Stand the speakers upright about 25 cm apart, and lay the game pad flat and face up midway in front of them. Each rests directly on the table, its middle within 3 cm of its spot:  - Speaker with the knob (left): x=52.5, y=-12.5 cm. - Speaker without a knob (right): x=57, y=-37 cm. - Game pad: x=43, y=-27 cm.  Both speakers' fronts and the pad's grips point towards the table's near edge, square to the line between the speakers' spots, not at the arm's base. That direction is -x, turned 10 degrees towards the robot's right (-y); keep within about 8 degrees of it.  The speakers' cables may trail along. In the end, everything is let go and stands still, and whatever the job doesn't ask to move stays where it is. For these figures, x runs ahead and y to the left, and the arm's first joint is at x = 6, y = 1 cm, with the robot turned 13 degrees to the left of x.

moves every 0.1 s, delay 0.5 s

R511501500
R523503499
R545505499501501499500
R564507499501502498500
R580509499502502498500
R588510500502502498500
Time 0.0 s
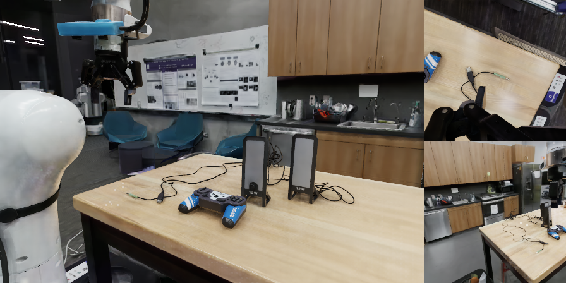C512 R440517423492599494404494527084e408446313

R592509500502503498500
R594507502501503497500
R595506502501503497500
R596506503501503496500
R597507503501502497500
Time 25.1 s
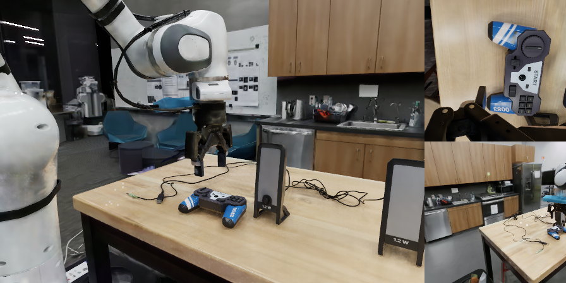C512 R499556410499600499558502582084e418436343

R503499502
R502498502
R501498501
hold
hold
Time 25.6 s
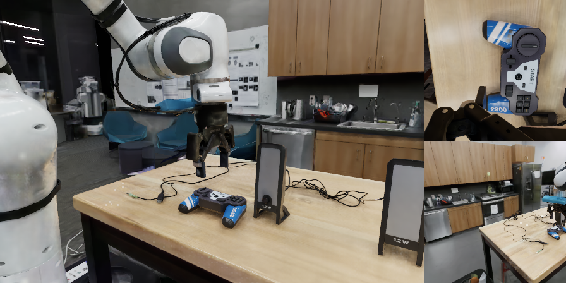C512 R500557411500600500560500580084e418435344

R498500499
R498500499
R498500499
R498500499
R498500499
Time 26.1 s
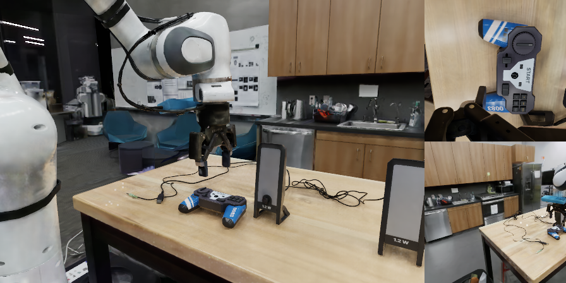C512 R501557412500600500560500580084e420435346

R498500499
R498500499
R500512499
R501523500
R502538500
R504548501
R504547501
R503542501
R504531501
R504523501
R504515501
R504511501
R503507501
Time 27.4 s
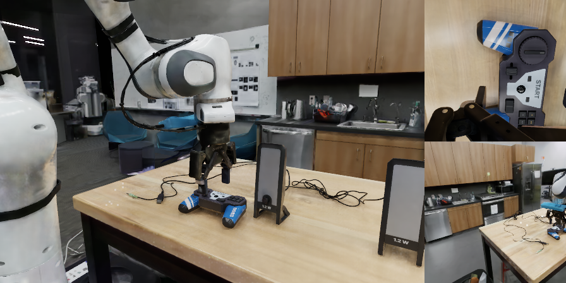C512 R501569412499600498560502580084e426435351

R503504501
R503503500502500498460
R503503500502500498460
R503503500502500498460
R502503500502500498460
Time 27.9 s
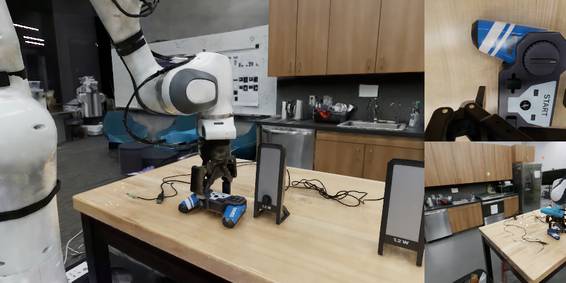C512 R501576412498600498560503580084e432435356

R502503500502500499460
R502503500502500499460
R502497500501499499460
R501492499
R501483499
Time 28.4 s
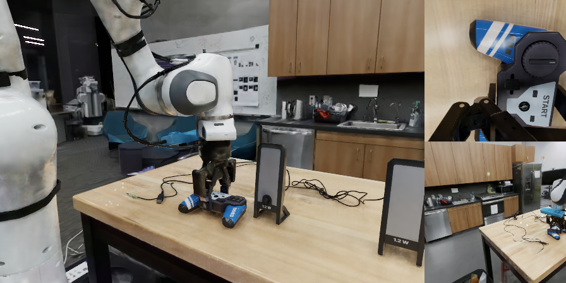C512 R501577412499600498560502580063e432435356

R501475499
R501475499
R500478498
R500483498
R499487498
R499490497
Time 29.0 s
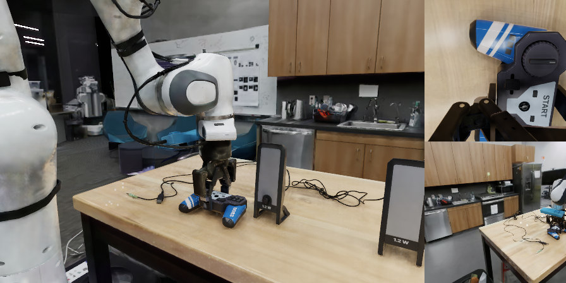C512 R501576412499600499560501580063e432435356

R500491498
R501493499
R501496499
R501498499
hold
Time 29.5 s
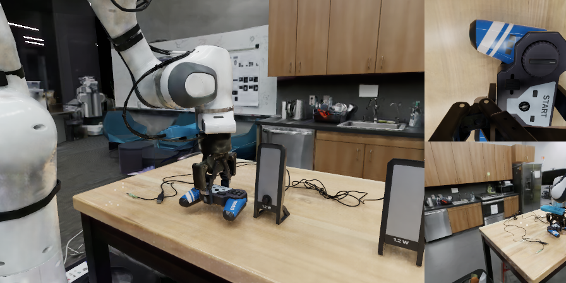C512 R502572413500600500560501580063e429435354

R501502499
R501502500
hold
hold
hold
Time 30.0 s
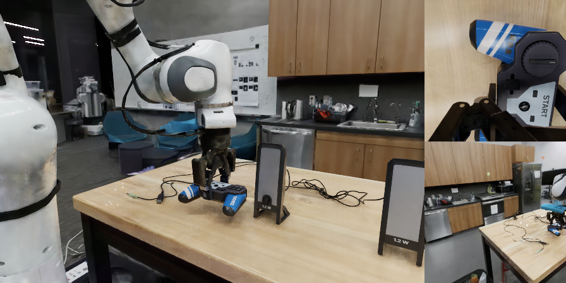C512 R501570412499600499559501580063e427435352

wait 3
R495501491
R489501483
R486500465
R483498449
R494495436501501498490
R504492429502501498490
R520492432502501498490
R532493437
R543495444
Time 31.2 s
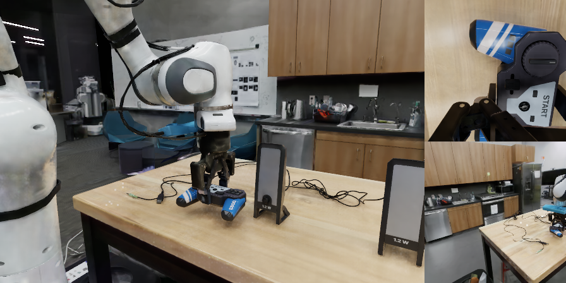C512 R500571408498600498559503580063e426435351

R550497449
R560499457500500500490
R566502461
R569505470
R569508478499501501490
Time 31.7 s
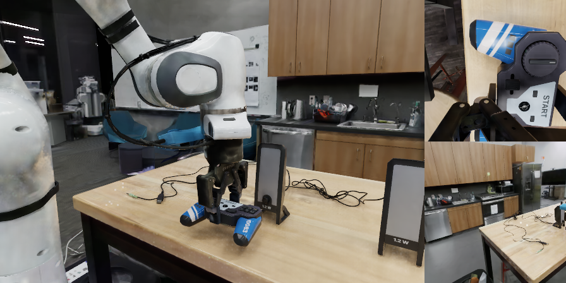C512 R507570383499600499561501580063e421435344

R559514488
R549518494
R533522499
R522522501
R513519503
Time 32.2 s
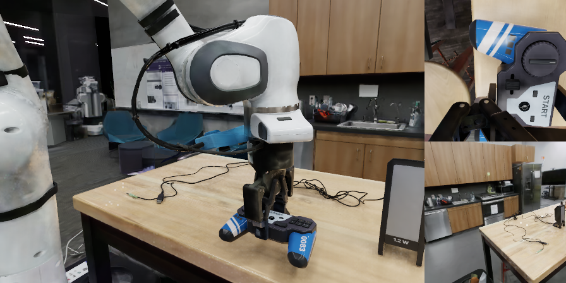C512 R527568366501600500561500579063e431435347

R509515504
R507509505
R507505506502500498490
R506502506502500498490
R506502506502501498490
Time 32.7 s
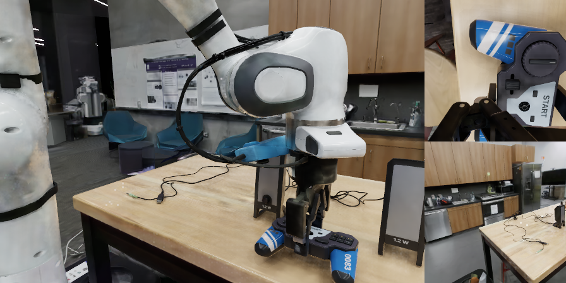C512 R540574362498600498561503579063e447437354

R505502506502501498490
R505502506502501498490
R504502505
R503502504
R501503503
